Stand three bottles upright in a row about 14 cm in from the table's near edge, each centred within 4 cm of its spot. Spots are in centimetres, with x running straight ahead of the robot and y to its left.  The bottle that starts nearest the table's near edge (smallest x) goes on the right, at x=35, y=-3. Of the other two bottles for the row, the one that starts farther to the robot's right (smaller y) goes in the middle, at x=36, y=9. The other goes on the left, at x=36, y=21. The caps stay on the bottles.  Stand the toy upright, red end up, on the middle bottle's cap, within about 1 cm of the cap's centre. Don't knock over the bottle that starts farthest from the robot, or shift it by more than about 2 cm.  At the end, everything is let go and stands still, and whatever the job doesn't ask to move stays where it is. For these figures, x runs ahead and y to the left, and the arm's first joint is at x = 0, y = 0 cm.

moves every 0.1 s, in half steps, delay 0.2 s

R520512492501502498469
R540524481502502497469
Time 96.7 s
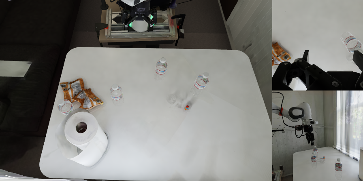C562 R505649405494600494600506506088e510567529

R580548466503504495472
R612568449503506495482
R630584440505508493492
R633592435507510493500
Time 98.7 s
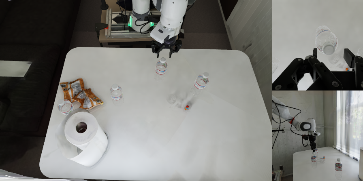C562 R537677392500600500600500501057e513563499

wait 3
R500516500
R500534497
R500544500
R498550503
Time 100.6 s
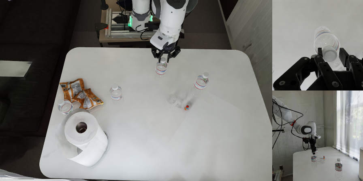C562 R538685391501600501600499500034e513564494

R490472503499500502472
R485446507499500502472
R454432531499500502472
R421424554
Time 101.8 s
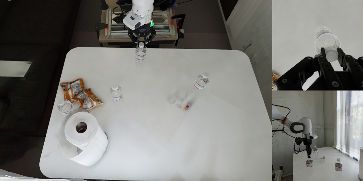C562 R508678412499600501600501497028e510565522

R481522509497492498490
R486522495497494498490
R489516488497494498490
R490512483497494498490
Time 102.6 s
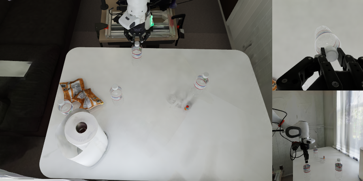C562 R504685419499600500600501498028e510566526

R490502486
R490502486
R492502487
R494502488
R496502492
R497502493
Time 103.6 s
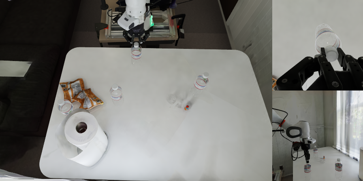C562 R503684417500600499600500501028e509566524

R500504503
R500504503
R500504503502500501529
R499502504502500501529
R500476503502500501529
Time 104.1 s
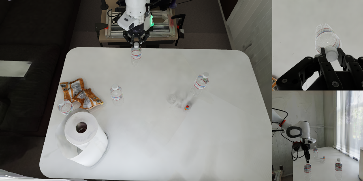C562 R503684417500600499600500501028e509566524

R499448504503502500521
R493416485501502498512
R488392472
R473406434
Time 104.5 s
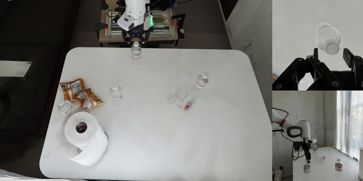C562 R502683415500600499600500501056e509565523

R461430402
R450462372506500499500
R444488353510500500500
R441502339513500499500
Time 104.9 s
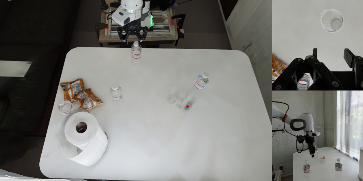C562 R497670404500600495600500500057e509565519

R441506329511500498500
R445506327511500498500
R449504328510500497500
R464506348509500494500
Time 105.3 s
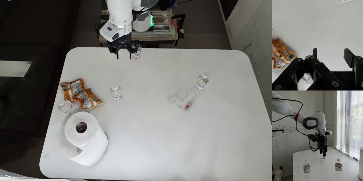C562 R486670382498600496600502500057e507564496

R478508367507500493500
R493514402507500490500
R503516426507500490500
R515516454507500490500
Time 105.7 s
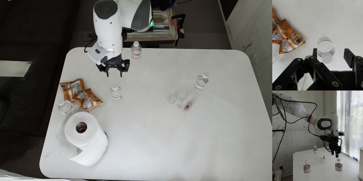C562 R476673360496600498600504500057e504569473

R521514473504500491500
R528502488504500491500
R529490496502500490500
R530482499501500491500
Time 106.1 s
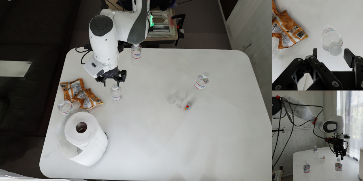C562 R474679352496600499600504500057e503574464

R532478500501502491500
R530480502501502491500
R532480503501502491500
R530482506503500492500
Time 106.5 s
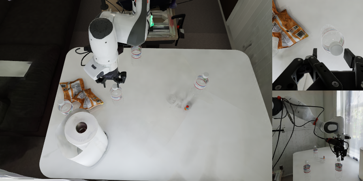C562 R474680352496600499600504501057e503574463

R525486506502500494500
R517490507
R508494506
R501496506
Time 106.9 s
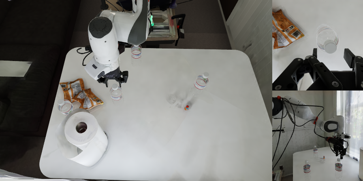C562 R477678351499600500600501500057e503574463

R499500504
R499502504
R499504504
R499504504
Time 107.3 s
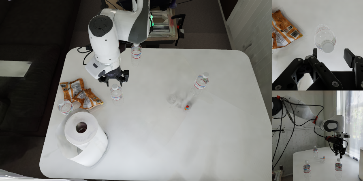C562 R478677352500600500600500500057e503574463

R499504504
R498502503
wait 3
R497516500
R496534502
R494542501
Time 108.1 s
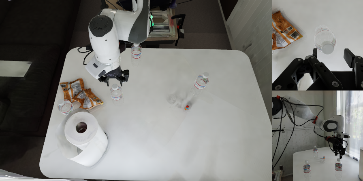C562 R478677352500600500600500500057e503574463

R493546495
R494536491
R495526487
R497518483497500500492
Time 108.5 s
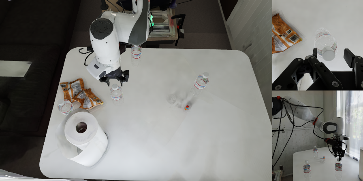C562 R477682354500600501600500500057e503574463

R497512483497500500492
R495512482497500500491
R496512485
R496510488499500502493
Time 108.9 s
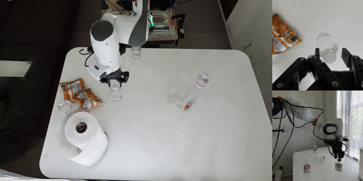C562 R477683354500600501600500500049e503574463

R497506490
R499500492500500500460
R499498494500500500460
R501496496500500500461
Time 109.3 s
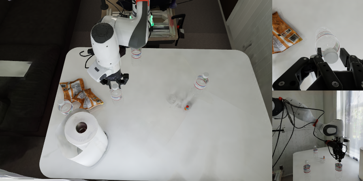C562 R477685353500600500600500500040e503575462

R501498498500500500471
R505472503500500500472
R510444510500500500472
R540432537
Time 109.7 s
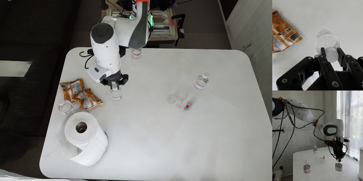C562 R477685353500600500600500500028e503575462

R568422567
R602432608
R627448643
R640462666
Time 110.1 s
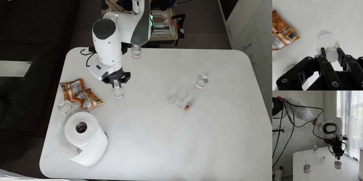C562 R481680354501600499600499501028e504573465

R638472677
R632476678498502506490
R624480675495504507490
R615482671493504507490
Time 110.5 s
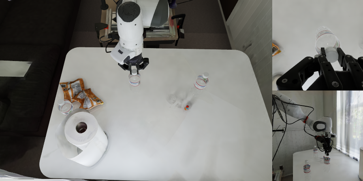C562 R503677371503600503600497502028e508566481

R608482670493504507490
R587482658493504507490
R571482647491506506490
R549494625490506503490
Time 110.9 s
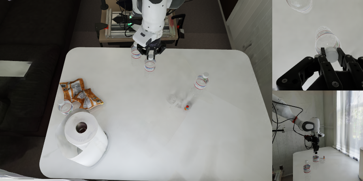C562 R523677393502600504600498503028e510563500

R536506606492506501490
R519520577492506501490
R512530552492506501490
R505532531493506500490
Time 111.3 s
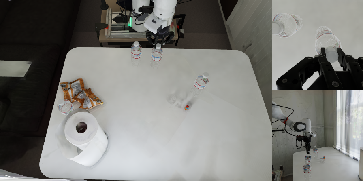C562 R531678409500600504600500503028e510564514

R503530519493506500490
R504522512493506500490
R504518508493506500490
R505510506496506499490
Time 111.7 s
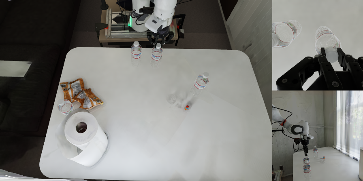C562 R532683414500600503600500503028e510564517

R504502505496506499490
R504502508496506499490
R504500508496506499490
R504502508497506500490
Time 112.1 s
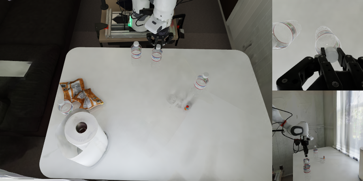C562 R532685414500600502600500503028e510564517

R504502508497506500490
R503500507
R501500508
R500500507
R500500507
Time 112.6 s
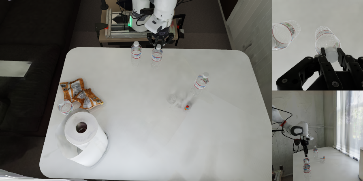C562 R533685414500600501600500500028e510564517

R499500504
hold
hold
hold
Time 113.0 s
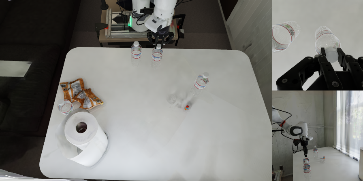C562 R533685414500600500600500500028e510564518

hold
R497500500500500500529
R497498500500500500529
R499472502500500500529
R499446502500500500522
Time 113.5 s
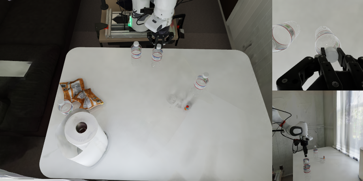C562 R533685414500600500600500500032e510564519

R516418487502500501512
R533396474
R570414442
R598442415
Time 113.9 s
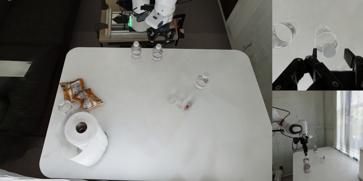C562 R534678414500600498600500500057e509565521

R623476393507500500500
R638502379510500500500
R643516368513500499500
R645520359512500501500
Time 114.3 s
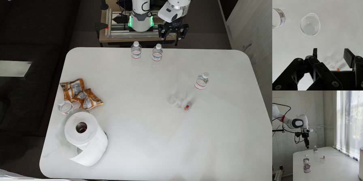C562 R547667404500600494600500500057e511564516

R642522356510500502500
R638524355510500502500
R620530369512502504500
R604536382509502504500
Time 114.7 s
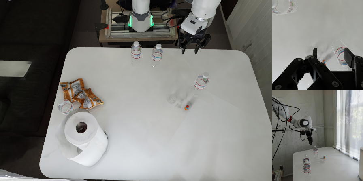C562 R569667388502600496600498501057e517564494

R576546405509502504500
R555550424508502506500
R531552446508500506500
R516550460505500506500
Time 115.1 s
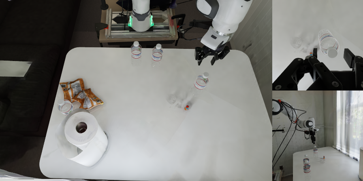C562 R585670374502600497600498500057e523569475

R502538472505500506500
R498526479504500505500
R495516482
R494514484
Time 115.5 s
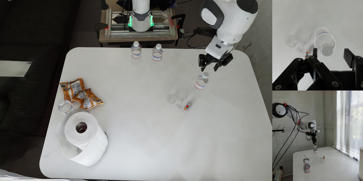C562 R588675370502600499600498501057e525573467

R493514485
R492516487
R494514488
R494512491
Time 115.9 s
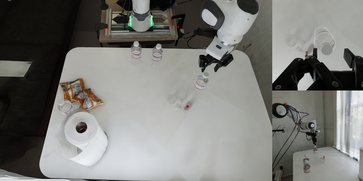C562 R589676369501600499600499501057e525573466

R495506494
R495502497
R496498499
R497496500
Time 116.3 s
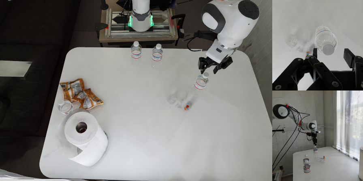C562 R588678368500600500600500501057e526575464

R498496503
R498498503
R498498503
R498498503
R498498503
R498498503
R498498503
R498498503
R498498503
R498498503
R498500503
R498500503
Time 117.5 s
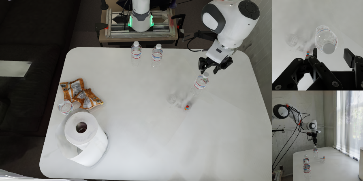C562 R588677368500600500600500500057e526575464

R498502503
R498502503
R500518503
R502536501
R504544498
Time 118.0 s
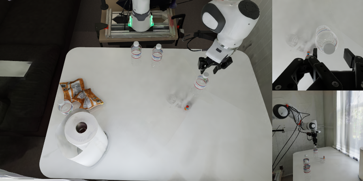C562 R588677368500600500600500500057e526575464

R506548492
R509538487
R511528484
R513518482495502497493
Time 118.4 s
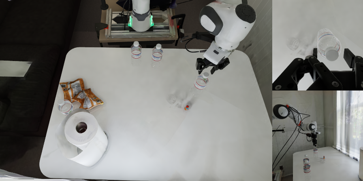C562 R587681370499600502600501501057e526575464

R513514482495502497493
R513512482495502497491
R513512485
R511512488497500498493
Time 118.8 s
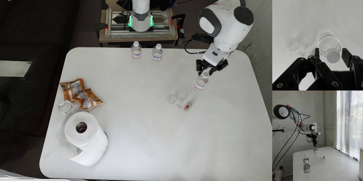C562 R587683370499600502600501500049e526575463

R509510491
R506508495500500500460
R504502498500500500460
R504498498500500500460
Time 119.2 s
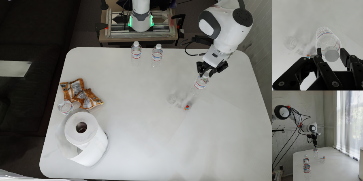C562 R588685368500600500600500500042e526576462

R504496498500500500469
R499470504500500500472
R496444509500500500472
R477430543500500500472
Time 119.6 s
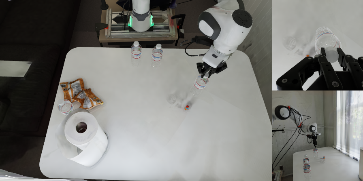C562 R588685368500600500600500500028e526576463

R459418576
R433426627
R413442666
R400456689
R394466694
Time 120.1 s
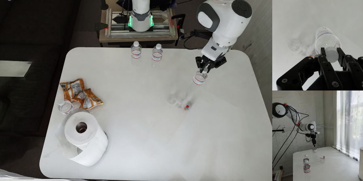C562 R584680375499600499600501499028e524572470

R402472675
R412474653496498495490
R428486620495498494490
R444498595495496494490
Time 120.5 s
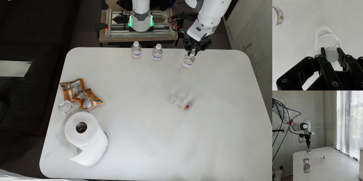C562 R572678399497600503600503499028e518564492

R464512565493496493490
R479522544496496492490
R492522526496496492490
R500518514499496492490
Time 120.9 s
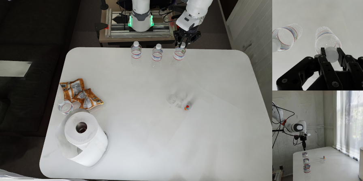C562 R563680412496600501600504499028e514563507

R503510507499496492490
R508506503499496492490
R509500501499496492490
R508500503500496493490
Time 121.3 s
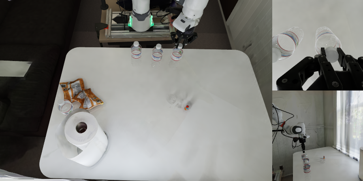C562 R562685415497600500600503499028e514563508

R507500505500496493490
R507500505500496493490
R507500505500496493490
R507500505500496493490
R504500505502498494490
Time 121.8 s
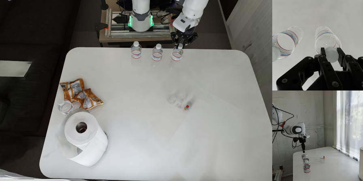C562 R562685414497600500600503499028e514563508

R502500504
R499498504
hold
hold
